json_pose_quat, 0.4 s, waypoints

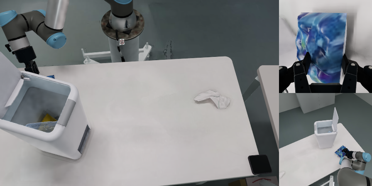R 541 -164 44, 48 48 -73, -53 -51 -68, 59. Camera 852 448 994, -43 -17 -89, -40 92 2
{"arm": {"position": [0.541, -0.164, 0.044], "rotation": [0.337, -0.857, 0.364, -0.139], "gripper": 0.059}}

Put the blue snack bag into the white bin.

{"arm": {"position": [0.536, -0.101, 0.092], "rotation": [0.160, -0.934, 0.304, -0.097], "gripper": 0.020}}
